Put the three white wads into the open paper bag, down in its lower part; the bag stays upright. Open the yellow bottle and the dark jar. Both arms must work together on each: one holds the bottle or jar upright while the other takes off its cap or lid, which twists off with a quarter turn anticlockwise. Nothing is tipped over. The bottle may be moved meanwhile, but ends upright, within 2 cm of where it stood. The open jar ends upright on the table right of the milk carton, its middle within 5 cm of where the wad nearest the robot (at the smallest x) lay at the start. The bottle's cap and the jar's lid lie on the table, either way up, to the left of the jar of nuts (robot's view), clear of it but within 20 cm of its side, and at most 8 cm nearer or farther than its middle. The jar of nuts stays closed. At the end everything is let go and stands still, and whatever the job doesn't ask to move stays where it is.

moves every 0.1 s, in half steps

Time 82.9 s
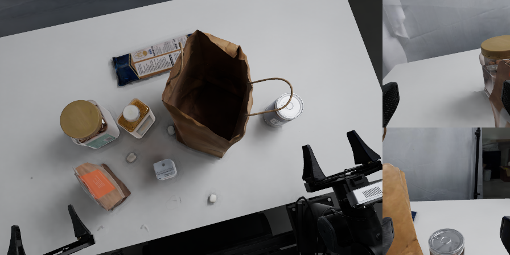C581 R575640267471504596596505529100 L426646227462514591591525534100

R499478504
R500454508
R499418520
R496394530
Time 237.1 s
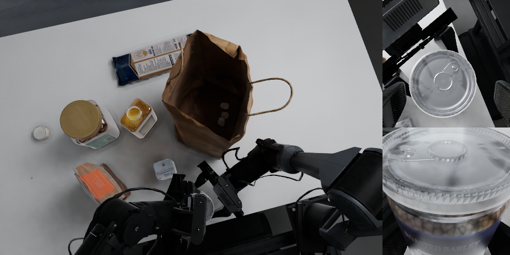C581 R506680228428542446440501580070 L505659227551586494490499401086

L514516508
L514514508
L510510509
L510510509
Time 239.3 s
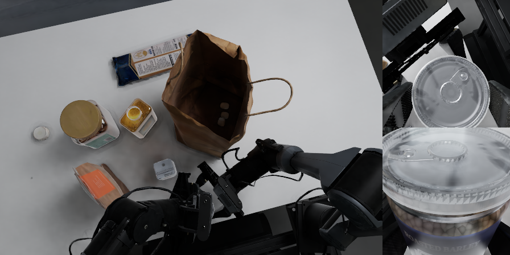C581 R506680228428542445440501580070 L508662229552586497491501400070

R500500500500504500490 L500498500500486500490
L500498500498472499490
R499500502500508500490 L499498504498458499490
R496498505500510500490 L496496507498448499490
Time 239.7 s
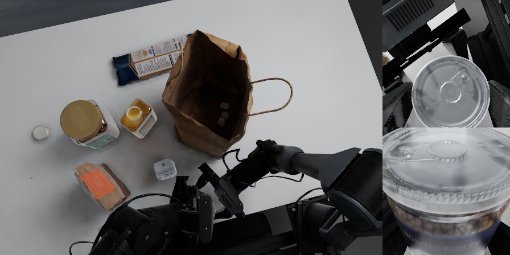C581 R507680227428543445439500580070 L508663228551586503502502400070

R496498505500512500490 L495496509497446497490
R496498507498512499490 L495494511497442497490
R496500505498512499490 L495494509497444497490
R496498505500510500490 L496494507497446497490
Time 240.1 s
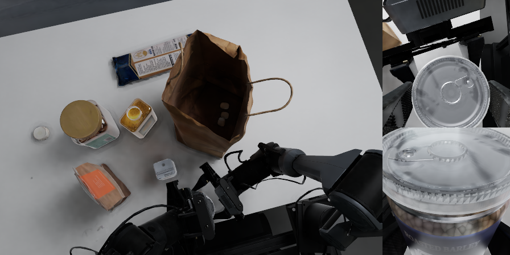C581 R507680227425542449444501583070 L508663229549586517531501405070

R499498504500508500490 L496494505499450498490
R499498504502508501490 L497494503499452498490
R499500504502508501490 L497496503501452498490
R498500501502508501490 L497496503501452498490
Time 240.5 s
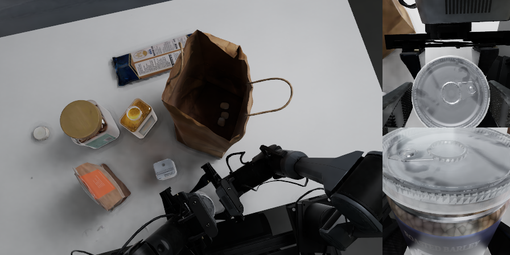C581 R507680227424542451447501585070 L508662229543586528555500416070

R497500503502508501490 L495496505501450498490
R499500504500508500490 L495494505499450498490
R499498504500508500490 L495494505499450498490
R499500502501508498490 L495496505498450499490
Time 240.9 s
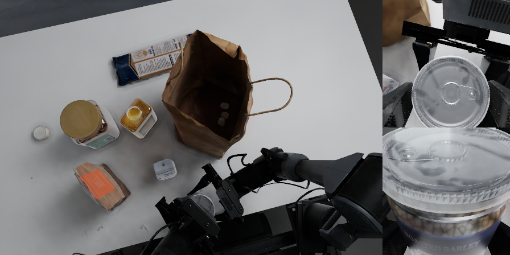C581 R506680227422542453449501586070 L508662229536585537572500430070

R499500504501508498490 L494496507498448499490
R498500506500510500490 L494496509498448499490
R498500506500508500490 L494496507500448500490
R500500506502508501490 L494496507500450500490
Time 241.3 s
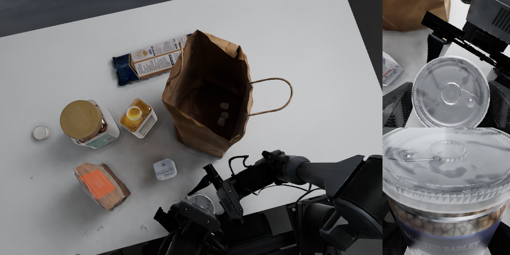C581 R506680227421542456452501588070 L508662229524586546589499455070

R499500504502508501490 L494496507500448500490
R498500506502508501490 L495494505500464500490
R499500504 L496490505500480500490
R501500504 L496482505501492502490
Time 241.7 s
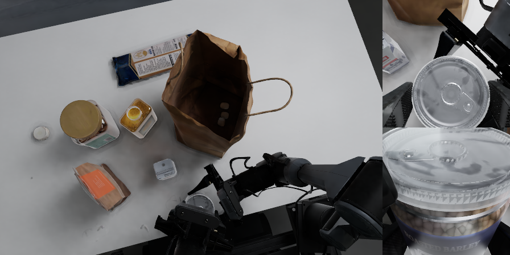C581 R506680227419542458454501589070 L507662229517586549596498471070

L499474504
L499478504
R502504501 L499478502
L499476504
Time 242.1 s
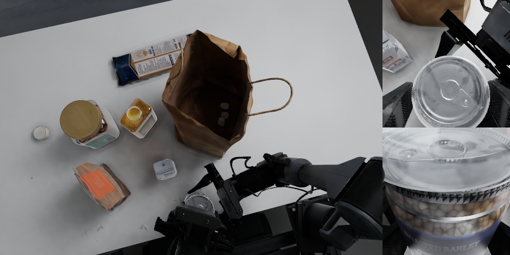C581 R506680228419542460456501590070 L507660229515586549596499472070

L498472506
R503502497 L498470508
R503502497 L498468508
R503502497 L496470507
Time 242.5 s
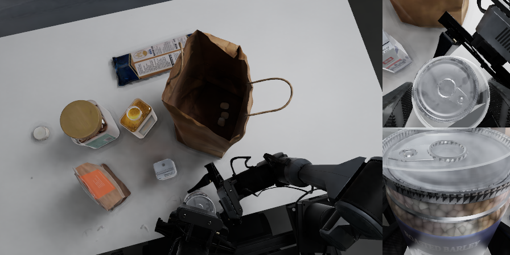C581 R506680229418542460457501590070 L508658228515586548596499472070

R503502497 L496476507
R503502497 L496480507
L498484508
L498484508
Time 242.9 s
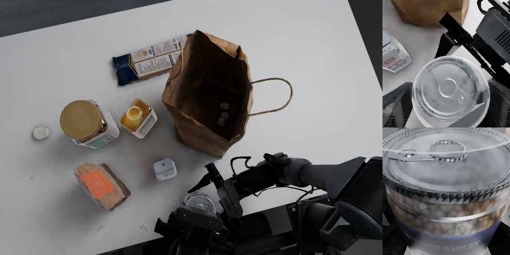C581 R506680228418542460457501590070 L508657228514586548596500472070

L498482508
L498486508
L496492505
L497496503
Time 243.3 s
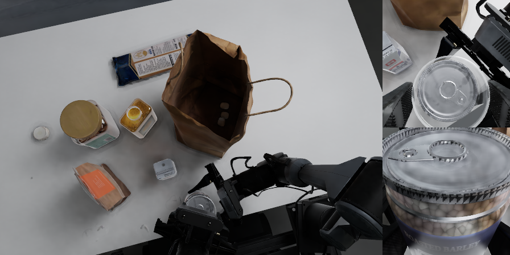C581 R506680228419542460456501590070 L508655229515586549596499472070

L499498504
hold
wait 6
L488488515501494498490
L476478529503490497490
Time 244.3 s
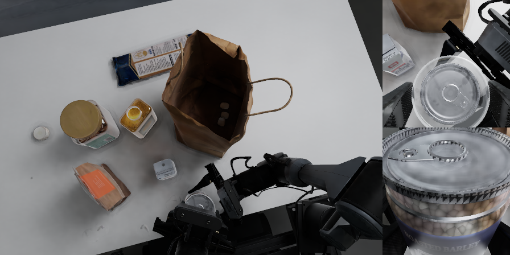C581 R506680228419542460456501590070 L507654231514586550597499474070

L459468543505484497490
L450464546505482497490
L441468548504480499490
L437472549502480501490
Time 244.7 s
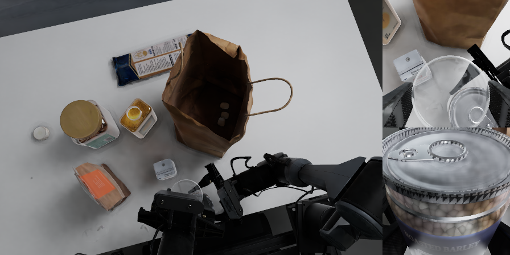C581 R506680228419542460456501590070 L498649239510584554599498484070

L432478546501480502490
L431480541501478502490
L430484537501478502490
L430486535501478502490
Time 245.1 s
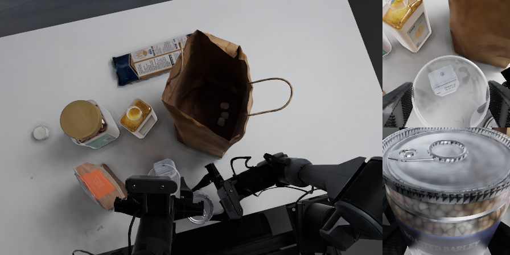C581 R506680228419542460456501590070 L486645247501583556600501497070

L426488534501478502490
L425490533501478502490
L425490531501480504490
L424492529501480504490
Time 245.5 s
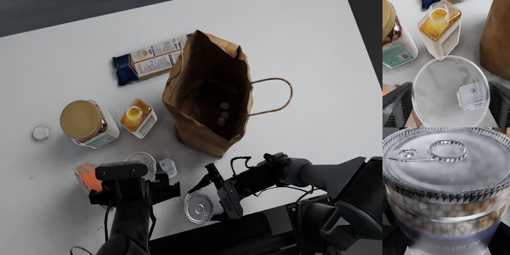C581 R506680228419542460456501590070 L475644252492582556600503509070

L424492527501480504490
L422494526503478503490
L423494525503478503490
L423496525505480504490
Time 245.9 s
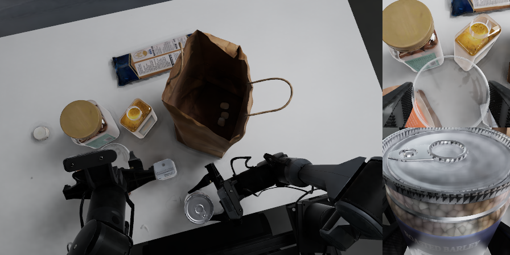C581 R506680228419542460456501590070 L460643257481582554597506524070

L423498525505480505490
L423500525505482504490
L423504523505482504490
L424508521505482504490
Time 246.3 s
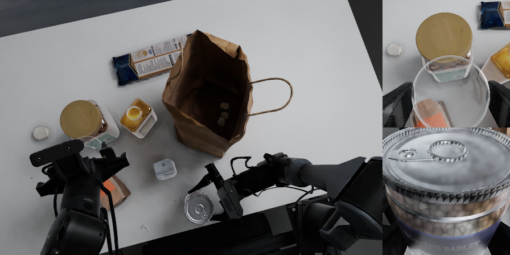C581 R506680228419542460456501590070 L446642261472580553593508536070

L425514517503482505490
L423518516503480505490
L424528512499482504490
L425536511499482502490
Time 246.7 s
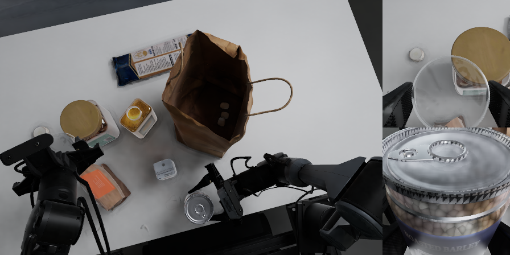C581 R506680228419542460456501590070 L434643262464578551588510547070

L428544505498482501490
L431548502496482501490
L434554499496482499490
L437558497496482499490
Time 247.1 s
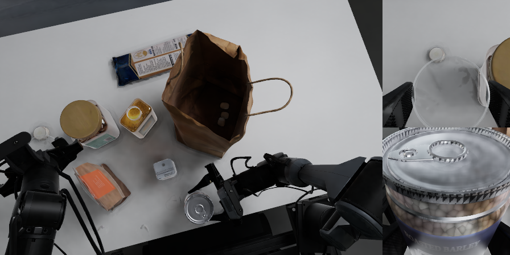C581 R506680228419542460456501590070 L419650261457579544581513558070

L439562496497482497490
L441564494497482495490
L445568495497482495490
L448570494498482493490
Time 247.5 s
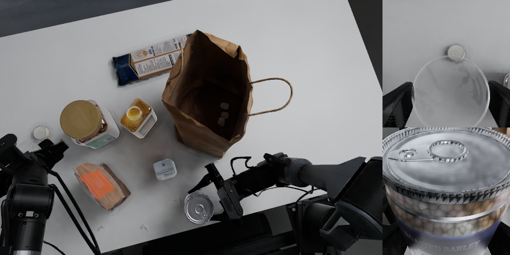C581 R506680228419542460456501590070 L409659260453580537574514566070

R515494500 L454576496500484492490
R531488502499502498490 L457578497500484492490
R544492499500504500490 L466584503503486488490
R551500497500506500490 L475588508504488486490
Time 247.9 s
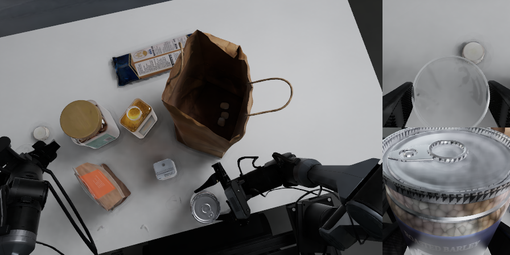C581 R511679229418543462458501591070 L401671259452582532568512572070

R546510498500508500490 L486590513506490485490
R540510498499506502490 L496588514506492485490
R523502498 L501564511506494487490
R518506501499504504490 L508558510506494487490
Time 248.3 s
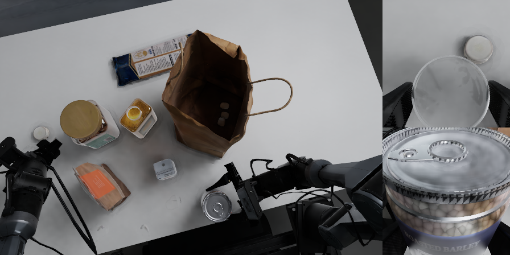C581 R518681229417544466462500592070 L399682261456584531565506575070

R516510500 L510554509506494487490
R513510497497504503490 L511548505505496489490
R511510499495504503490 L512544501503496490490
R508510500495504503490 L510540501503498490490
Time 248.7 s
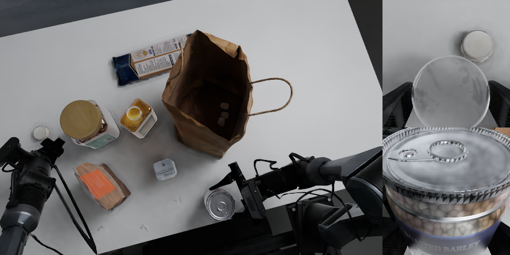C581 R520683230417544467463499593070 L399688262458585532564503577070

R506508502495504503490 L511538499502498492490
R504508501 L511534497502498494490
R501508498 L509532496
R501508498 L509532496
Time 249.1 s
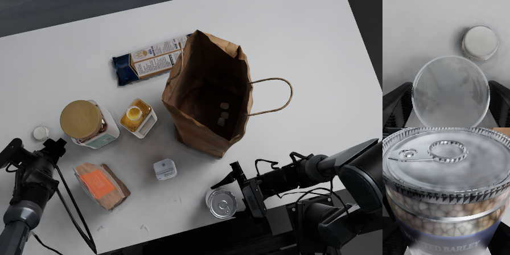C581 R521685230416544467463499593070 L399691262458585533563501577070

R499506498 L509526496500498494490
R499506498 L510526494500498494490
R499508498 L512528495
R501508498 L510526492
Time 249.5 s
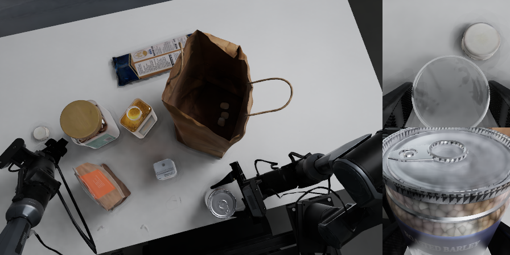C581 R520686231415542468464499593070 L399693262458585533563501577070

R501508498 L510522492
R501508498 L510516492
R502508499 L510516492
R502508499 L510516492
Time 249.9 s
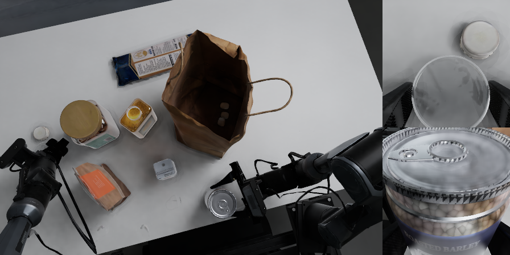C581 R520686231415541468464499593070 L399694263459585534564500577070

R502508499 L510516492
R502506499 L508512494
R502506499 L505506497
R503506497 L502502499
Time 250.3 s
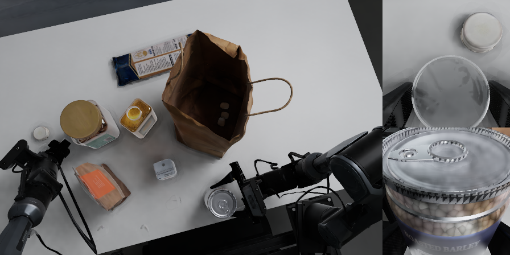C581 R520686231415541468464500593070 L400696262460586533563500577070

R503506497
R503506497
R503506497
R502506499
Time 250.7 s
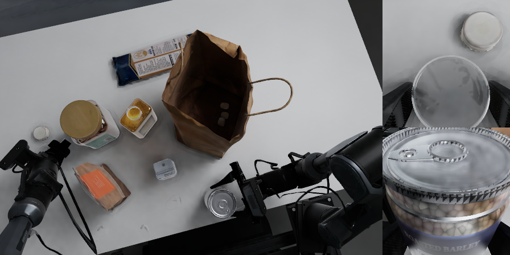C581 R520686231415541468465500594070 L400696262460586533563499577070

R502506499501500496521 L500500500498500499519
R502506499501500496521 L500500500498500499519
R502504499501500498514 L500500500499502502512
hold
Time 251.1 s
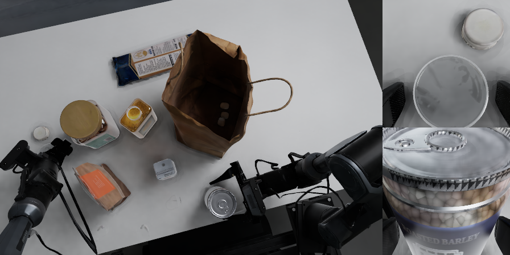C581 R521687231415543469466500594090 L400696261461586533563499578087

R499496498 L497498503
R499496498
R498496499
R513494506499500502510 L500480500501500502500
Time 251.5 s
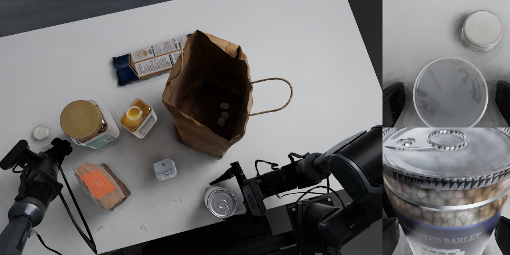C581 R521687231415543469465501594092 L400696262460586533564500577087

R529494514499500502510 L499462502505498505500
R537494516500500500506 L500438500508498510500
R538496512 L500428500509498511500
R533496509 L501430498508498510500
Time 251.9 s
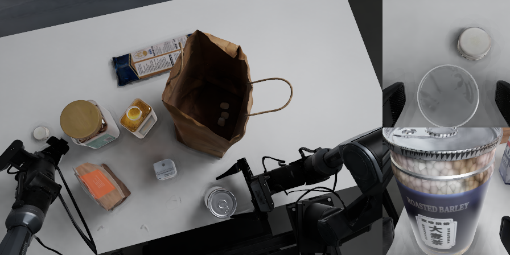C581 R525686233415542469466501594099 L400689262458583536563499578087

R527496507 L502442494506498508500
R523498506 L504452495504498507500
R519498505 L504458495505498505500
R517498505 L503464497
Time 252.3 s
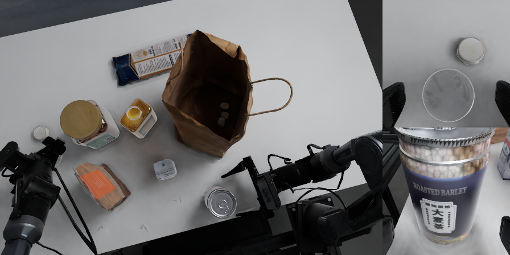C581 R529686234415542469466501594099 L401682261455581537562499578087

R517498505 L502474499
R517498505 L502484499
R518500503 L499486502
R518500503 L499486502
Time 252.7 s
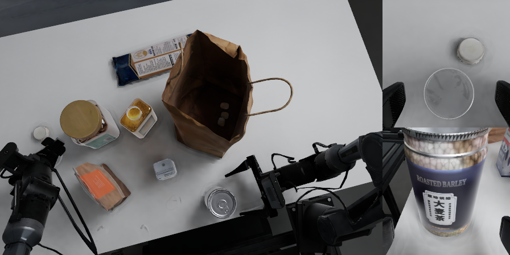C581 R532686235415542469466501594099 L401681261454581537562499578087

R520500503 L499486502
R514500502 L499486502
R508500500 L499490502
R504500501 L499494504
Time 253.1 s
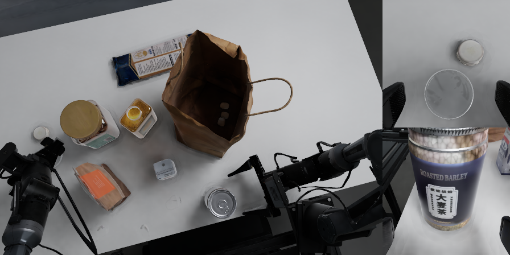C581 R533686235415542468465500594099 L401679261454580538562499579087

L499496502
hold
hold
hold
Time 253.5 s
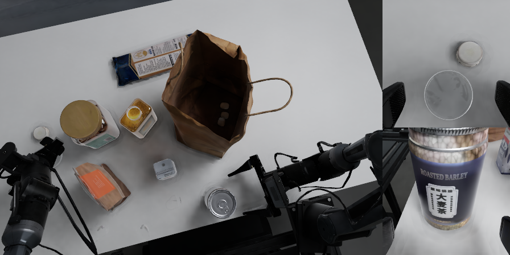C581 R534686235415542468465500594099 L401679261454580538562499579087

hold
hold
hold
hold
